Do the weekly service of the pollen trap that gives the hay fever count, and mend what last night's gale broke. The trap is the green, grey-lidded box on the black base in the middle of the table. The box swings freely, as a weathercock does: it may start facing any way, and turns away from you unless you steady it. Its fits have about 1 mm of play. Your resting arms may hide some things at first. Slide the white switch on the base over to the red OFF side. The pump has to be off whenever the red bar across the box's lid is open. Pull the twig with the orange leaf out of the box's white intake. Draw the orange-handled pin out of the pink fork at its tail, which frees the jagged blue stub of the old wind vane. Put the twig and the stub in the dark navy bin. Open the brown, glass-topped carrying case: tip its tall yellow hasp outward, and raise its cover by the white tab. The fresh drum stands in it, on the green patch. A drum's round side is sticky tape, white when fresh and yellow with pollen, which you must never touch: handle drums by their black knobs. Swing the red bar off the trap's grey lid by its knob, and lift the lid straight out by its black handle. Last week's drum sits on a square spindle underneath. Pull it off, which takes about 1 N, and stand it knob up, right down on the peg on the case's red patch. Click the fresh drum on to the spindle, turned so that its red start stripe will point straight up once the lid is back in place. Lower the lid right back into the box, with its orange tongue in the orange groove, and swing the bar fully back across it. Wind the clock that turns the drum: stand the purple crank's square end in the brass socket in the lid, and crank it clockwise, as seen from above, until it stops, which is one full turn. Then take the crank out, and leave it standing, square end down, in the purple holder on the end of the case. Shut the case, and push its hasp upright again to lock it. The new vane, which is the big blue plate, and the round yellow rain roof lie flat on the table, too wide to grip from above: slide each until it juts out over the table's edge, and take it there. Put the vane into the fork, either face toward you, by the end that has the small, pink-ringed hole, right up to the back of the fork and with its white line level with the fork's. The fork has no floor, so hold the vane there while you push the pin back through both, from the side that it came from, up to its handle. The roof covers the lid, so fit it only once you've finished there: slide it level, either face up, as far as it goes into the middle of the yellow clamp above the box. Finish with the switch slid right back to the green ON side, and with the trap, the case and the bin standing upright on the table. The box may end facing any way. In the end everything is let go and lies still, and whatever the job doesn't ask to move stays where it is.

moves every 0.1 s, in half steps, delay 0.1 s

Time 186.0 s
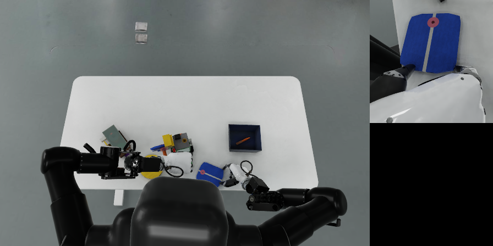C568 R535803307433574497523524594061e602710268 L490770308501600499600499499014e404690295

R503500492500498500500e508506477
R505504490
R503502494
R504500496500498500500
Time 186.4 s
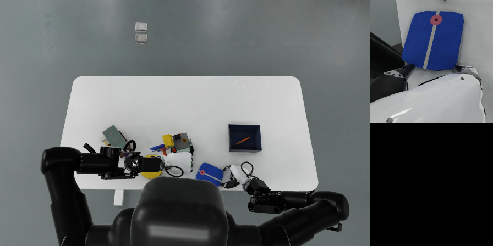C568 R535803306433574497521524595061e603710266 L490770308501600499600499499014e404690295

R503500494
R503502494500496498500
R503500492e506504481
R503500492e508504479
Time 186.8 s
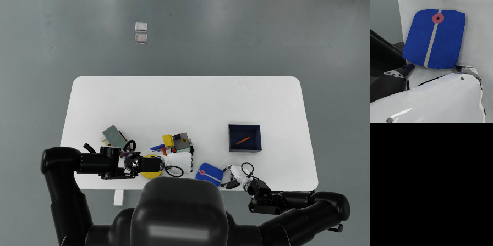C568 R535803305434575496519523595062e603710265 L490770308501600499600499499014e404690295

R505502490498500500500 Le504490504
R503502492498496500500 Le504490504
R503500494
R506500496
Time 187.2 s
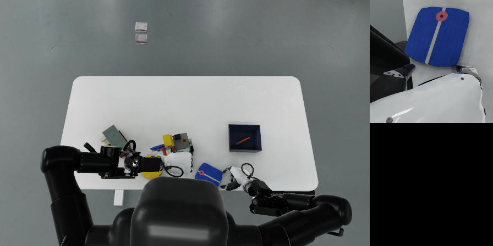C568 R536803304433574494517524596062e604710263 L490770308501600499600499499014e404689295

R504500498
hold
Re503504492
Re503504492
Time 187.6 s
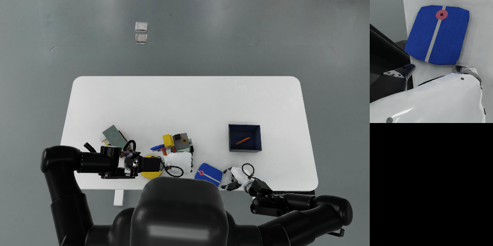C568 R536803304434574494517524596062e604710262 L490770308501600499600499499014e404689295

R502502496
hold
hold
hold
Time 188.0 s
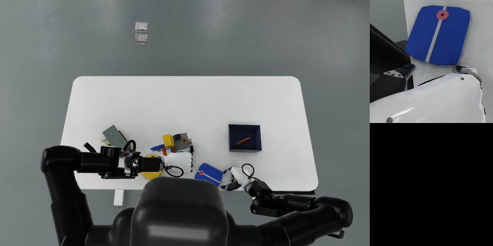C568 R536803303434574494517524596062e604710261 L490770308501600499600499499014e404689295

R495500510498498500500 L492500505
R490498521496494502500 L485500511
R500500500500500500500 L500500500
R500500500500500500500 L500500500500500500491
hold
